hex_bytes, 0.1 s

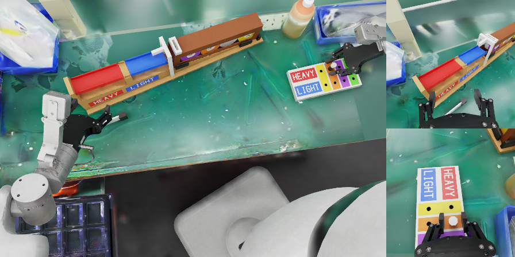R 402 911 394, -70 70 -14, -20 -1 98, 31. L -237 752 221, 16 54 83, 98 0 -19, 70. Camera 948, 0 97 22, 100 0 0

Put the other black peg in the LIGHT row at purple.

80B80A8027F9804800860800800800800800800001
